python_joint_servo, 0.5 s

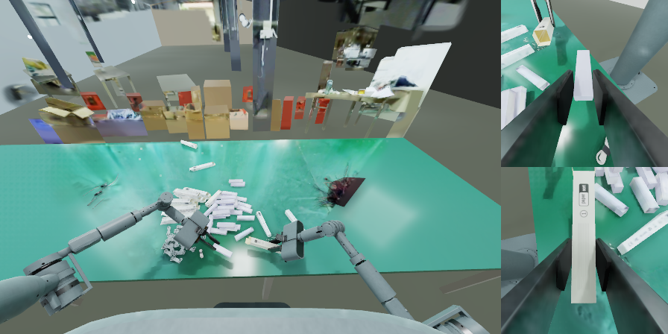R joints 119 -73 -117 -81 55 73 -57, 414 -98 77, 14 59 -79, 97 -23 0, 28. L joints -122 -67 140 -70 -94 74 99, 411 175 97, -34 -75 -57, -91 42 0, 23. Base. Camera 71 1 880, 76 0 -65, 0 -100 -1
right.servo_j([2.078, -1.282, -2.046, -1.414, 0.968, 1.281, -0.994])
right.gripper.move(0.028)
left.servo_j([-2.131, -1.161, 2.452, -1.226, -1.642, 1.288, 1.720])
left.gripper.move(0.023)
base.move(0.000, 0.000, 0.000)

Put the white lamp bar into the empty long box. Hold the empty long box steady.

right.servo_j([2.089, -1.281, -2.043, -1.415, 0.975, 1.298, -0.994])
right.gripper.move(0.026)
left.servo_j([-2.131, -1.157, 2.452, -1.235, -1.643, 1.288, 1.713])
left.gripper.move(0.021)
